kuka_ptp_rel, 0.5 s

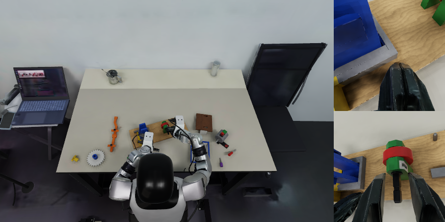R joints -45 -27 8 2 84 63 -35, 376 -59 102, 65 45 -62, 27 -89 -37, 24. L joints -27 17 -26 -12 -50 52 42, 333 46 24, 76 -18 -62, -22 -98 2, 0. Camera -180 -18 1068, 57 -2 -82, 0 -100 2

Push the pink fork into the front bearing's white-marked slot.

R: PTP_REL {A1 1.02, A2 -1.22, A3 -1.99, A4 -2.56, A5 3.43, A6 1.44, A7 -2.37}
R: GRIP(26.1)
L: PTP_REL {A1 -0.03, A2 -0.05, A3 -0.01, A4 0.05, A5 0.02, A6 -0.01, A7 0.01}
